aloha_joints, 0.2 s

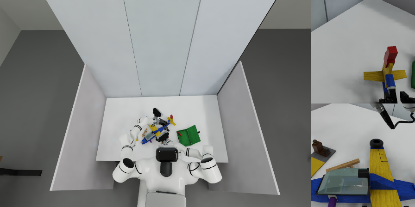R joints 26 115 -155 -81 -12 45 61, 324 30 67, 52 37 -77, 58 -81 1, 61. L joints -55 -114 111 35 101 43 225, 442 -23 103, 23 -57 -79, -80 -57 18, 24. Camera -90 41 1522, 46 2 -89, 0 -100 -2
[-0.964, -1.991, 1.945, 0.608, 1.757, 0.756, 3.924, 0.38, 0.454, 2.007, -2.707, -1.410, -0.213, 0.782, 1.065, 0.98]

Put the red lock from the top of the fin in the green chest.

[-0.964, -1.991, 1.945, 0.608, 1.757, 0.756, 3.924, 0.39, 0.449, 1.995, -2.711, -1.436, -0.210, 0.800, 1.060, 1.00]
